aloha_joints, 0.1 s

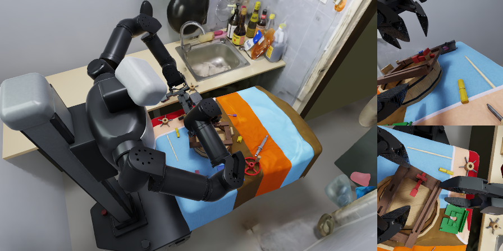R joints -68 -26 74 -128 -11 87 60, 343 28 148, -2 31 -95, 99 14 3, 86. L joints 64 128 18 -108 -57 -5 39, 351 110 121, 2 -89 -46, 42 42 -80, 92. Camera 32 -555 1146, 23 53 -82, 92 -40 0
[1.116, 2.238, 0.313, -1.882, -0.989, -0.084, 0.680, 1.00, -1.181, -0.450, 1.289, -2.231, -0.197, 1.519, 1.055, 0.93]

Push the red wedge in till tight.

[1.117, 2.238, 0.313, -1.882, -0.989, -0.084, 0.680, 1.00, -1.237, -0.454, 1.184, -2.150, -0.887, 1.561, 0.405, 0.94]
